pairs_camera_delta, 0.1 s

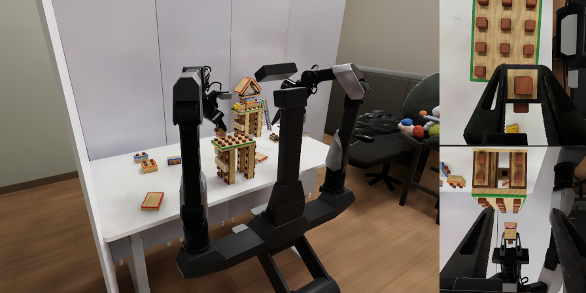R 249 -95 1155, -63 78 0, 46 37 -81, 50. L 8 -75 1044, 52 61 60, 49 36 -79, 31. Camera 613, 0 -91 -41

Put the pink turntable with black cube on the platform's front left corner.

R: position x=+0 y=+0 z=+0 grip=+2 | L: position x=+5 y=+7 z=-2 rotation rx=+0.0 ry=+1.7 rz=+0.8 grip=-31
